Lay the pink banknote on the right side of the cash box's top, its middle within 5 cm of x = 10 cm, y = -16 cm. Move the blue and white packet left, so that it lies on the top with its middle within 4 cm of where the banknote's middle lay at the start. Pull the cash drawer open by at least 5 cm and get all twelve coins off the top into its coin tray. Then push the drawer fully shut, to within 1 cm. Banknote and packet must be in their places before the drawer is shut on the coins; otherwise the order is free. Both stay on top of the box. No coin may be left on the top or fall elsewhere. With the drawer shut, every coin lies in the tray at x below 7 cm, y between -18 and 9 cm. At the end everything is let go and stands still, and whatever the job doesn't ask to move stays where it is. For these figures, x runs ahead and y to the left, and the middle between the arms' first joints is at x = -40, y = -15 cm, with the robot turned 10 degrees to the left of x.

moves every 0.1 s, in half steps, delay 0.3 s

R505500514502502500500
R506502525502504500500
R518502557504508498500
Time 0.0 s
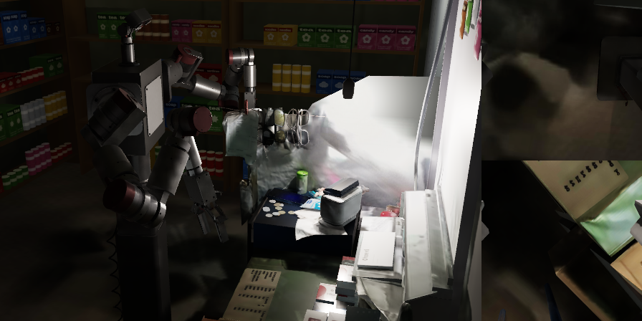C520 R486681581527596498555483419083e448637539 L511678809502600497489497401082e488632852

R528502584506510495500e580504561
R539500617509512491500e597500587
R549496632509514489500
R550496646509512489500
R548498648511514491500
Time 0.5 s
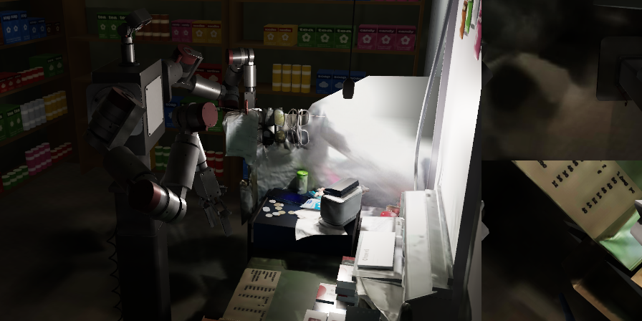C520 R491681594530595500547485413083e460639550 L511678809502600497489497401082e488632852

R547500650511514491500
R546500646509516489500
R546500648509516489500
R544500648509516491500
R544500644509516491500
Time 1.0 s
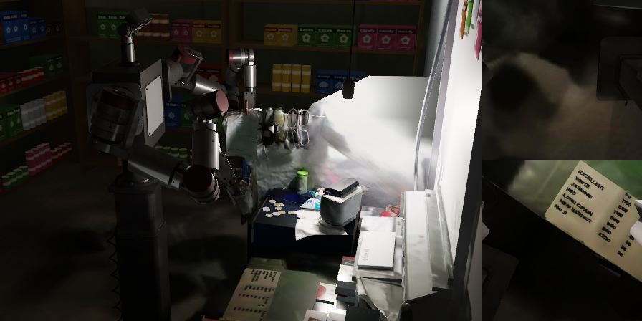C520 R505680631540592503530490405083e478640582 L511678809502600497489497401082e488632852

R542500643509516491500
R534502623509516493500
R524504604507512493500
R515504569504508496500
R506504542
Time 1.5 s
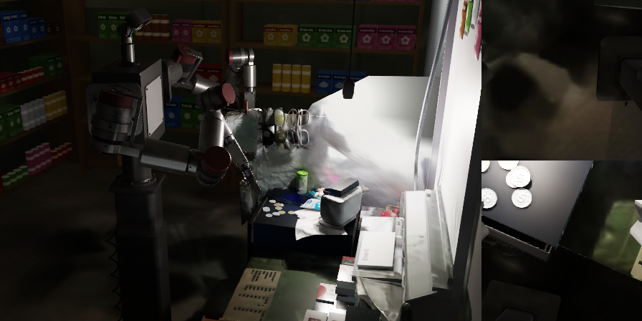C520 R518679667549587505513498401083e479640612 L511678809502600497489497401082e488632852

R502506518e480510524
R496506504e487510511
R496508498
R498506496
R498506496
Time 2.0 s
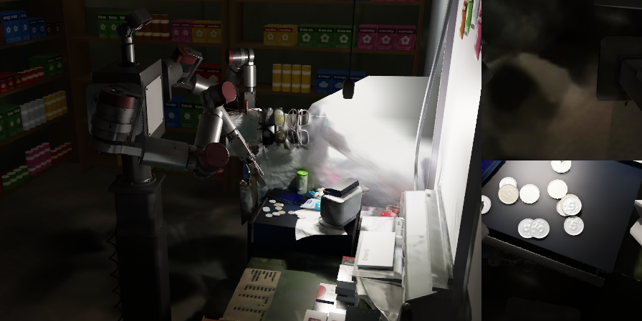C520 R522679681552585505508501400083e474641626 L511678809502600497489497401082e488632852

R498506496
R498504498
hold
hold
R496512496501506506460
R489522495501510512460
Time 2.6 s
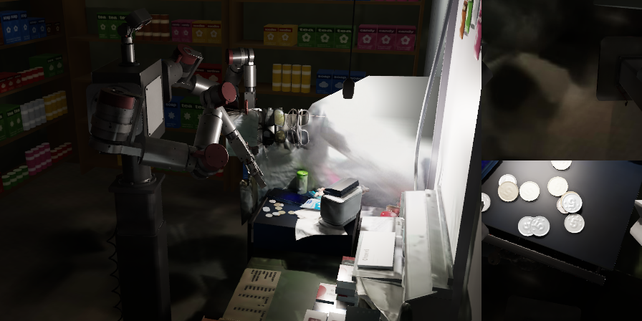C520 R522679681552585505508501400083e473641626 L511678809502600497489497401082e488632852

R477548492503520528460
R467568489504528540462e480506524
R460580486505530548476e482504522
R456586486507532550489
R467572489504526540500
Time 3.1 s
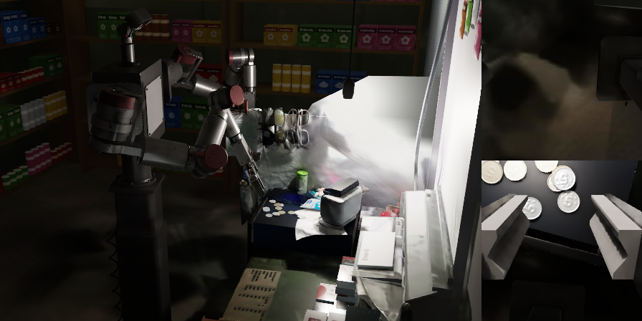C520 R519687679539592500496502400033e472641628 L511678809502600497489497401082e488632852

R477558492503520530500
R490544497501510514500
R496534498
R498520500
R498506500
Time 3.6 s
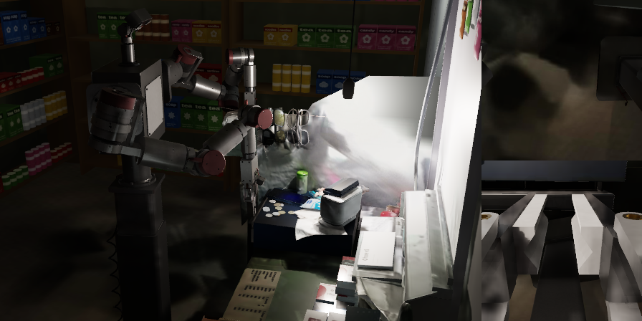C520 R511706676505600499474501404016e470641630 L511678809502600497489497401082e488632852

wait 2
R500502500
R500506500
R500506500
R500500500
hold
R500500500
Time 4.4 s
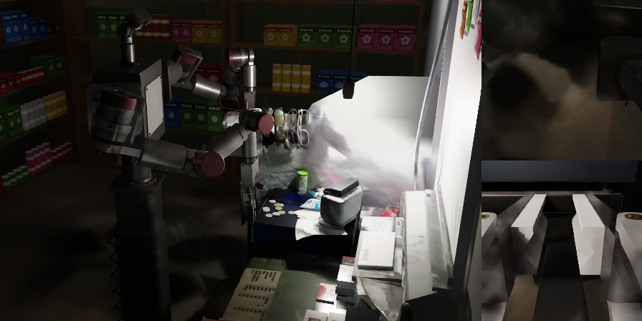C520 R511708676504600500473501404017e470642630 L511678809502600497489497401082e488632852

R500498500
R500496500
hold
R498502500
R498506500
R500504500
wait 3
R496502500
R492502501
R484502504
R476504506
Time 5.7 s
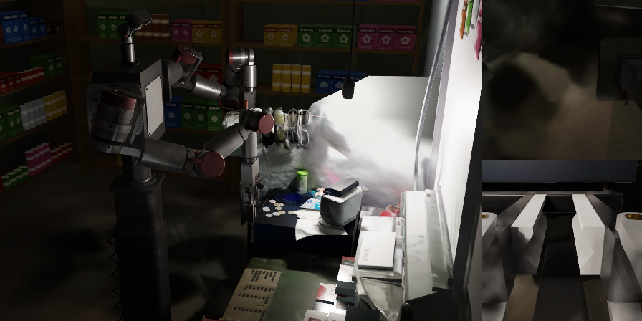C520 R511708676504600500473501404017e470642630 L511678809502600497489497401082e488632852

R473504509
R471502507
R471502507
R471502507
R471502507
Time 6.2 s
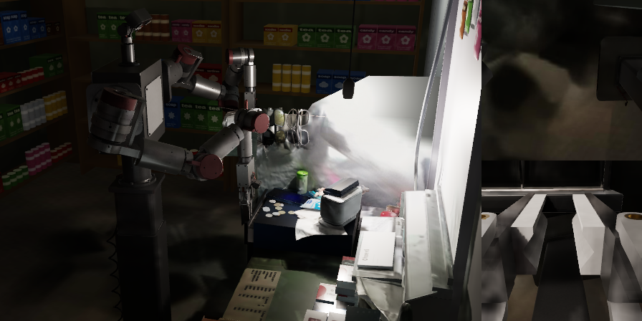C520 R507708677505600500473501404017e468644631 L511678809502600497489497401082e488632852

R473502507
R473502509
R473502507
R480502504
R486500503
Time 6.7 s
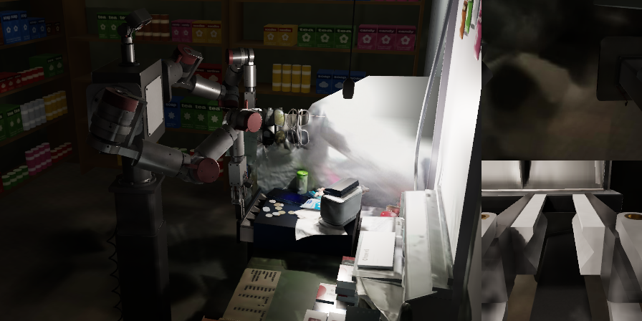C520 R500708679505600500473501404017e465647632 L511678809502600497489497401082e488632852

R492500503
hold
hold
hold
hold
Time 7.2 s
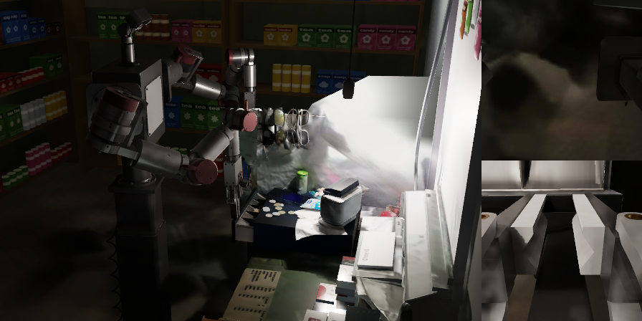C520 R497708680505600500473501404017e463648632 L511678809502600497489497401082e488632852

R500490500
R500478500
R510470503500498496500
R519468506499498492500
R550480515498494484500
R575490523496490476500
R597494529495488468500
